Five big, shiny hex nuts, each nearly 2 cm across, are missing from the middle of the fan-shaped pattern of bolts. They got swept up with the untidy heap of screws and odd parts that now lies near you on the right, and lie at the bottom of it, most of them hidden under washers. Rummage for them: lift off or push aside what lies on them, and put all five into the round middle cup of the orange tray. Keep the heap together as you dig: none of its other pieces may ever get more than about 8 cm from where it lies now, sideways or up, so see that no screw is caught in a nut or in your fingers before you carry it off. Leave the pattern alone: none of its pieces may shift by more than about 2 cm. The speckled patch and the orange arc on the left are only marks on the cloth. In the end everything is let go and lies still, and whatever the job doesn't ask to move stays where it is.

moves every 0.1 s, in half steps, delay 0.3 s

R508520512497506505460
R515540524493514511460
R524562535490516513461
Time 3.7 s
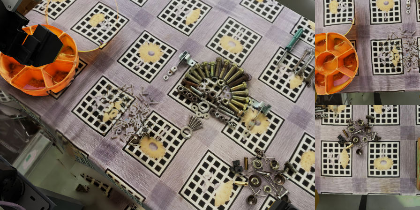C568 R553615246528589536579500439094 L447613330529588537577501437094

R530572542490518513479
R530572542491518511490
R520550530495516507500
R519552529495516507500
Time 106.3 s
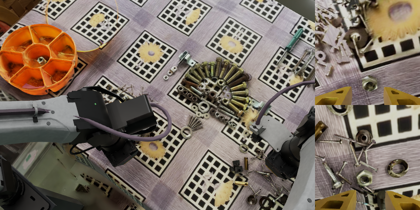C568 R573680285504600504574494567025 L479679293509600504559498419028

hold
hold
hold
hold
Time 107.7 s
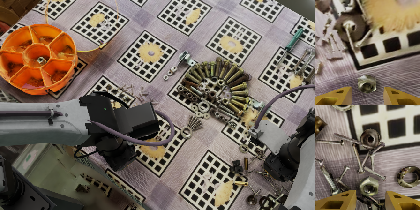C568 R572684284501600500573499568025 L476685291501600500560499420028

R496512498498500504500 L501508502
R496510498 L504506502
R497510500 L504504502
L506502500
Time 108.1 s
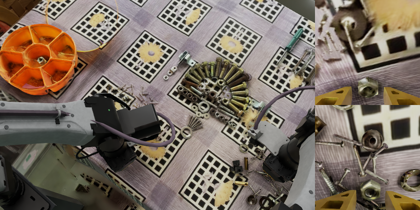C568 R572686284500600499573501568025 L476687291498600499561500420028

L506500500
L504500502
L504500502
hold
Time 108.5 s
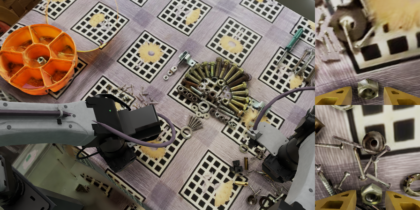C568 R572687283499600498573502568025 L476687290498600499560500420028

hold
hold
hold
hold
hold
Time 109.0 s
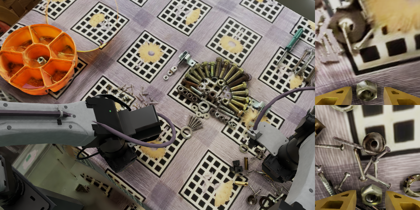C568 R572687284499600499573502568025 L476687290499600499561500421028

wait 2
R499500498500500500486 L501500502498500501483
R499500498500500500486 L501500502498500501483
R497500497500500500493 L501500502500500500492
R497500497500500500494 L501500502500500500495
R499488498502500499494 L505488503502500496495
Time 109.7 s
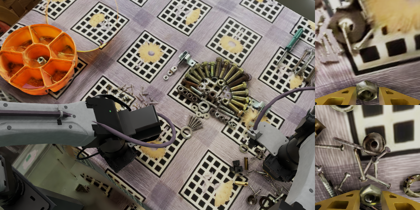C568 R572687284498600499573502568017 L476687290499600499561500421017

R501476502503500497504 L511476504502500490495
R504456505508500494500 L516454507506500482505
R509436511514500488500 L523434509509500474500
R504420505512500490500 L515426506508500475500
R496412495511500491500 L500432500506500482500
R496430495509500492500 L497454500504500489500
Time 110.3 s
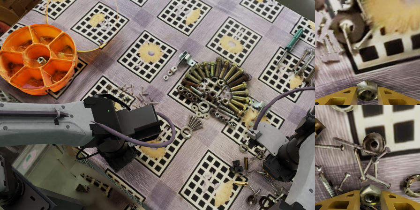C568 R572686284499600499573501568017 L478684291504600501561498421017

R501452502508500494500 L504470502502500490500
R500470500505500496500 L505482503502500493500
R500476500 L505484503502500493500
R501476502 L505484503502500493500
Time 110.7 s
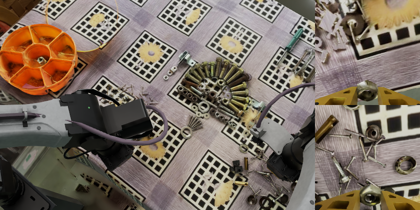C568 R572678283502600503573497568017 L477677291510599503561496421017

R501476502 L505484503502500493500
R501476502505500496500 L504486502
R503478503 L504490502
R501486502 L503494500
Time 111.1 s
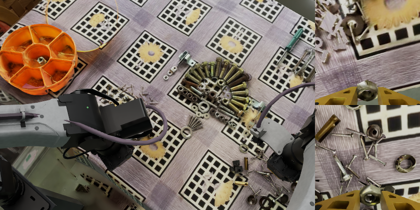C568 R571678283501600502573497568017 L477676291511599503561496421017

R500496500
hold
hold
R479498512500494500500
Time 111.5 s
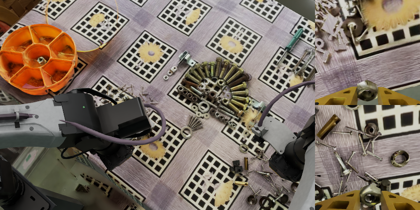C568 R572675283503600504573495568017 L477675291512599504561495421017

R457496526500488500500
R434492537500486500500 L499494514500494500500
R414492547501484502500 L498488528500486500500
R409492548501486502500 L496484542500480500500
R436496530501494502500 L501486533502484499500
R438496526501496502500 L493484545503484500500
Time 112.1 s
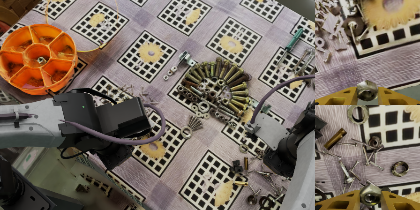C568 R565674288503600505568494573017 L477675292511599504562496422017

R430496525498496501500 L485482560501480502500
R415494533500492500500 L482476578503476500500
R433496526 L490484556503486500500
R433498520500496500500 L485488554503488503500
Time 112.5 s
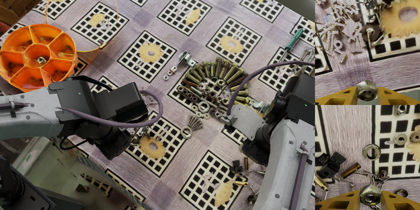C568 R555673292502600506564494577017 L475672299511599505570495429017

R427498519500496500500 L475488560501488504500
R416498521501494502500 L471484577501482504500
R403500522501492502500 L464486578501482504500
R403500519501492502500 L460488576501484504500
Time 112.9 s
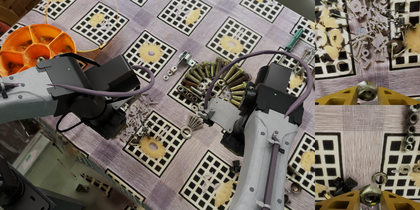C568 R544672296501600506559495580017 L472668308512599507577495436017

R408502518501494502500 L457490573500484506500
R408504518503494500500 L454492573500484506500
R407506513503494500500 L450494571500484506500
R407506511503494500500 L445496568498484504500
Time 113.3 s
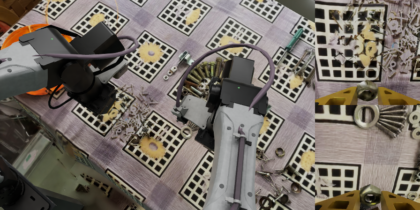C568 R529671298500600505553496585017 L466664320510599509585496447017

R409506506503492500500 L442498565500484503500
R409508504504492502500 L438500563500484503500
R410508502504494502500 L438502560498486504500
R409510498503494500500 L434504555498486504500
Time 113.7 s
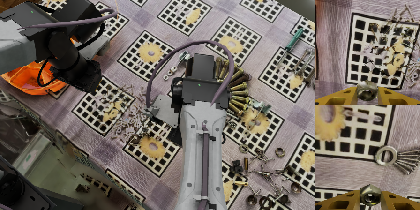C568 R514672300500600505547495588017 L457661331509599512590497457017

R408510496503494500500 L430508554498484504500
R407512492503494500500 L428508551498484504500
R438508495 L452510536497490503500
R441510492503498500500 L451510531497492503500
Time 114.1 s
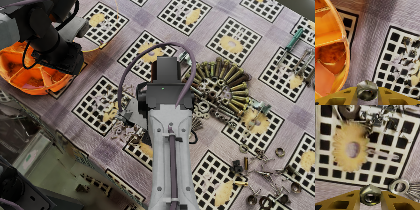C568 R500673299499600506540495591017 L445660340507599513595498468017

R440510491503496500500 L445510531497490503500
R434512487503496500500 L437510534497488503500
R436510489503496500500 L445510531497490503500
R458508494 L464510520497496503500
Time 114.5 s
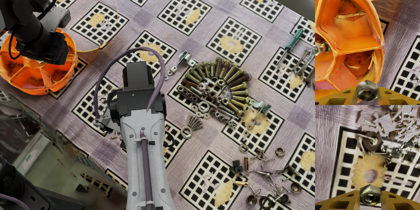C568 R491675297498600506537495593017 L436660346505599514597499476017

R468506496504500499500 L472510516497494503500
R469506495504498499500 L473510515496494501500
R466504494 L470510515496492501500
R471504496503498500500 L472512513496492501500
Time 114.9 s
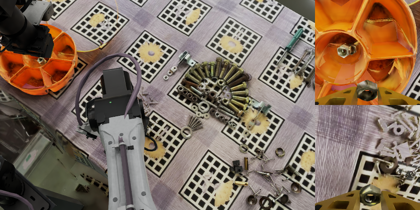C568 R483676295498600506533495594017 L429660349503599515598499481017

R475506498503498500500 L476510512497494503500
R476506497 L478510511497494503500
R473506496503498500500 L479510512498494501500
R472504495 L479512512497494500500
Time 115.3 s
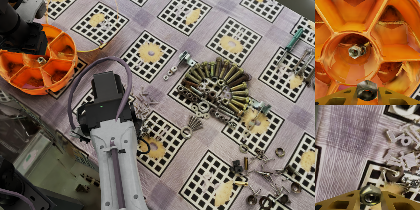C568 R480676294497600507531494595017 L425660350503599515599499486017

R477504498504498499500 L483512511
R482502500 L488512510
R486502502 L493510511
R490502503 L495510510
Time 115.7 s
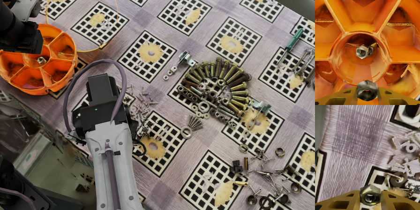C568 R478677293497600507529494595017 L423660351502599515599499489017

R490502503 L495510510
R490502503 L495510510
R493502501 L495508507
L497504505
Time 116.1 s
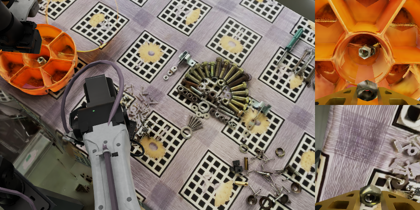C568 R477677293497600507529494596017 L422661351502599515599499489017

L498500504
hold
hold
hold
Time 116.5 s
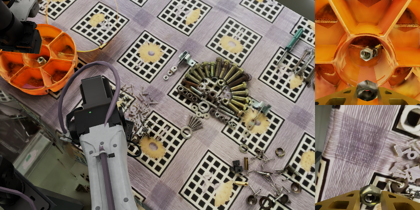C568 R476677293498600508529493595017 L422662352502599514599500489017

hold
R500526494492500499500 L500524497491500502500
R502552487485500497500 L502548496481500503500
R504562486481500496500 L502566496477500504500
R504572483478500495500 L503566497479500502500
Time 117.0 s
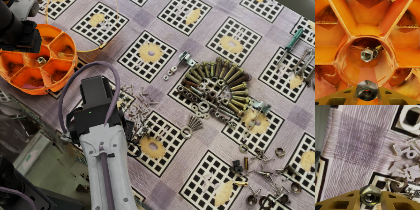C568 R476677293498600508529493595017 L422662352502599513599500489017

R504562483481500496500 L503546497486500502500
R502546487486500496500 L503532495490500501500
R502534490490500498514 L503516495493500501500
R502532490490500498510 L503510495
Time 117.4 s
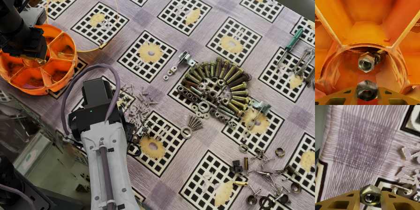C568 R477682292499600503529497596017 L422673352500600500599500489017

R500518494494500500505 L503506495497500500514
R500502500498500501500 L503502495
R498480504505500503500 L503486497504500499496
R496456508511500504500 L502472496507500499490
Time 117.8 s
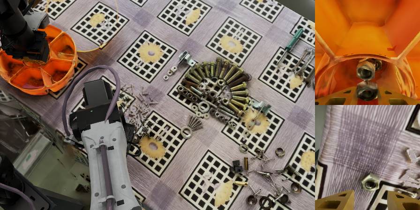C568 R477683292500600503529498596027 L422675352500600499599500489022

R519448513513508502540 L502444499517500499495
R541450518510514502540 L501418502527500498500
R565460515506518500522 L502412493527500498509
R585462517502520499500 L502426480519500497509
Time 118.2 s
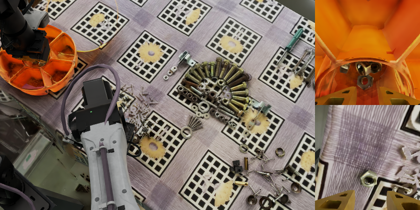C568 R476678293498600508530493595047 L422673353501600501599500489019

R589456519504518499500 L500442472510500499500
R586452521507516499500 L516464473504506499500
R587448523509512498500 L536476477504512499500
R585450520507510499500 L546486480503516497500
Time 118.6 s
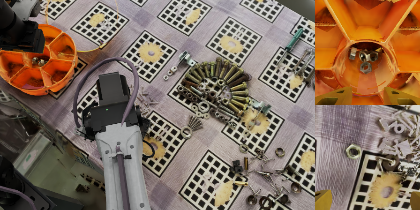C568 R487673294499600509540492591069 L422661352502599512599500489028

R587456516507510499500 L565488471502520499500
R586460511507510499500 L576490462500520497500
R585462507506510498500 L583492456499520498500
R585466504506510498500 L581494447499516498500
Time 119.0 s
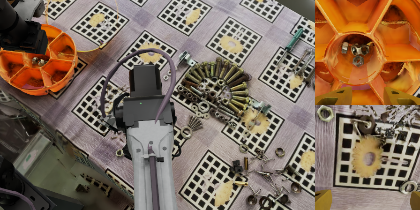C568 R500668296501599512548489587069 L427660350503599513598499483028

R587470500509510498500 L577498443497514497500
R587474497506510498500 L572500439497512497500
R588480489504510499500 L568508435496512498500
R585490486504510499500 L567514430496512498500
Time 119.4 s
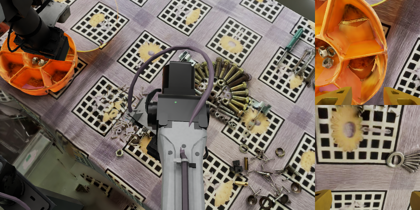C568 R513664295502599514555487583069 L442659345506599513595499468028

R582492483504510499500 L564516430497512500500
R571496482504510499500 L558516430499510498500
R561500480503508500500 L556518427499510498500
R554504480500508500500 L550520426497510497500
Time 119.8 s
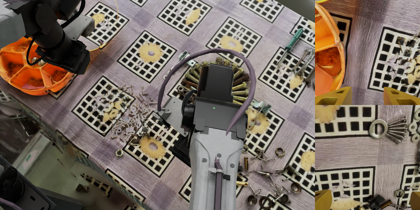C568 R526662293505598517562484577069 L454660337507599511591498458028

R535504486 L548522423497512500500
R520504493 L542524420497512500500
R510504497 L539524420497512500500
R510502497 L534526419499510498500
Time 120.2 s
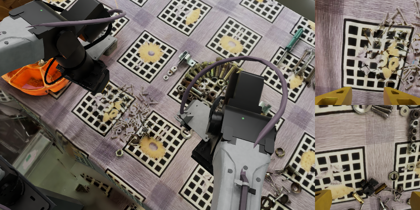C568 R535661290507598517566482573069 L465663327509599510586497449028

R510502497 L531528419499510498500
R510502497 L527530417497510500500
R507502496 L521532417497512500500
L516532416497512500500
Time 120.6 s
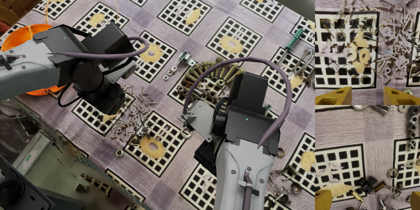C568 R535661290507598517566482573069 L473667315511599508580496440028

L511530420497510500500
L502520441
L497518450498504501500
L495516454498506501500
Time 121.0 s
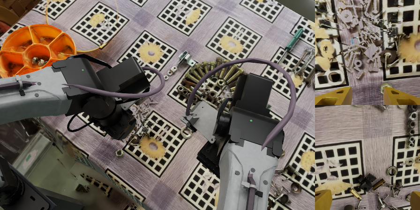C568 R536661290507598517566482573069 L479673303512599506573495432028

L495516454500508500500
L492516460500508500500
L489514465
L488510476498502501500
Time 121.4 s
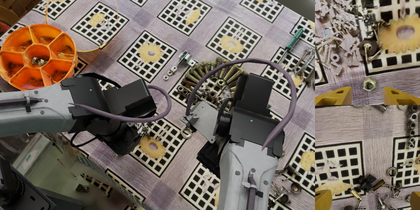C568 R536661290507598518566482573069 L481675296513599505569494428028

L486512483
L483516486497498505500
L480520486496498508500
L479524484496498511500
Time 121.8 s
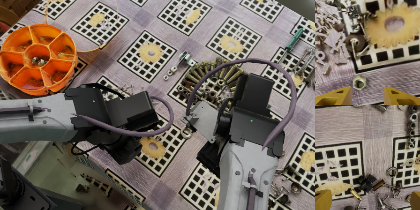C568 R536661290506598518566482573069 L482676294514599504567494426028

L479528484496498511500
L479524484496498511500
L480520486496498508500
L480516486496500508500
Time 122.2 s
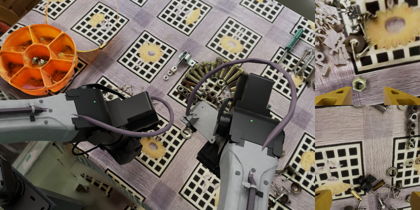C568 R536661290506598518566482573069 L481677294512599504567495426028

L480516486498500507500
L481516487498500507500
L481516487498500507500
L484512490497498505500
L489508493
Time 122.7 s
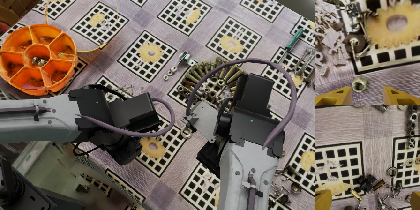C568 R536661290506598518566482573069 L481678293511599503567495426028

L493504495
L497502497
hold
hold
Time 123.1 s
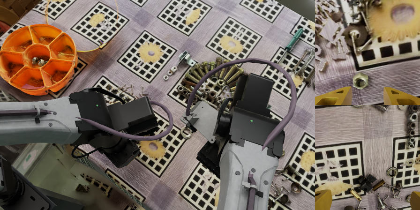C568 R536661290506598518566482573069 L479680292509600502568496427028

hold
L494510500498500504500
L491520502498500510500
L490526503496500511500
L491524505498500510500
L493518504498500507500
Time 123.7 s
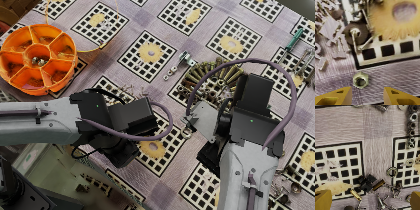C568 R536661290506598518566482573069 L478681292507600502568497427028

L494516502498500507500
L494518502498500507500
L496514501
L497510503498500504500
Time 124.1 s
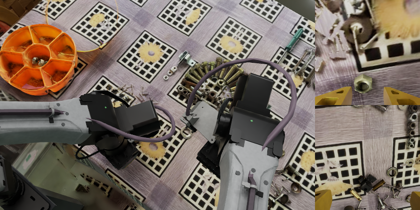C568 R536661290506598518566482573069 L477685291501600500568499427028

L497508503
L498506504
L500504503
L501504504
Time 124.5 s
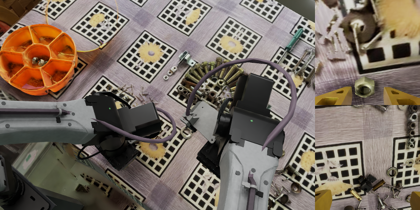C568 R536661290506598518566482573069 L476686291498600499568500427028

L501502504
L501502504
L501502504
L501502504
L501502504
L501500504
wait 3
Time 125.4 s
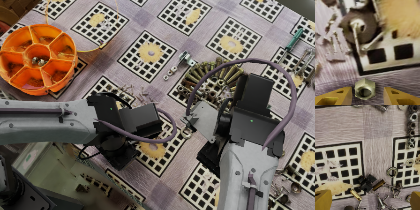C568 R536661290506598518566482573069 L476687291498600499568500427028

hold
hold
L500500500500502500483
L500500500500502500483
L500500500500502500492
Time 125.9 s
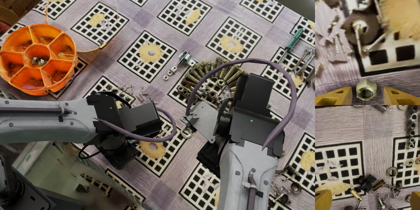C568 R536661290506598518566482573069 L476687292498600499569500427028

L500500500500500500495
L504488502502500496495
L510476502504500489495
L515456506507500481505
